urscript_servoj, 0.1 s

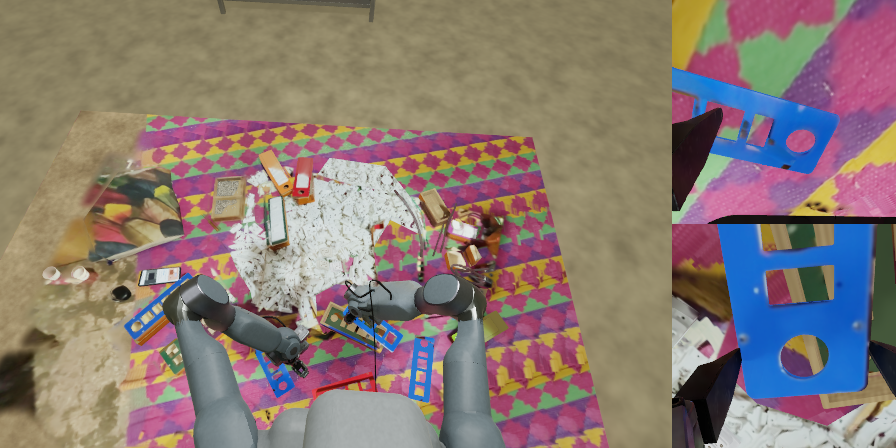R joints 18 85 -111 75 -69 29 -17, 455 -25 99, 16 4 -99, -82 56 -10, 79. L joints -15 -58 119 -99 -118 18 -25, 239 193 72, -10 -1 -99, -58 -81 7, 100. Camera 75 45 1513, 47 2 -88, 6 -100 1
servoj([0.3221, 1.4772, -1.9434, 1.3021, -1.1988, 0.5108, -0.3047]) # right
rq_move(57) # right
servoj([-0.2693, -1.0189, 2.0760, -1.7347, -2.0599, 0.3181, -0.4343]) # left
rq_move(3) # left

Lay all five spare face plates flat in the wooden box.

servoj([0.3109, 1.5316, -1.9358, 1.2688, -1.2472, 0.5238, -0.2791]) # right
rq_move(90) # right
servoj([-0.2437, -0.9758, 2.0701, -1.7604, -2.1048, 0.2590, -0.4836]) # left
rq_move(0) # left
